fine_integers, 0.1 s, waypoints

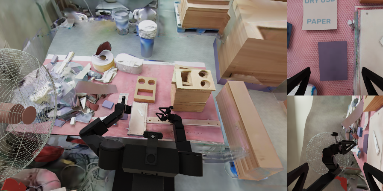R 460 -54 138, 30 94 17, 2 18 -98, 95. L 467 243 81, 36 -1 -93, -1 -100 1, 91. Camera -183 37 1282, 57 3 -82, 10 -99 3
45954,-5392,13798,-13808,2372,-2234,9521,46736,24330,8118,30808,-54,5655,9086

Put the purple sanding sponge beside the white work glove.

45933,-5409,13819,-13783,2350,-2265,9648,46888,25040,8776,30721,47,5875,9160
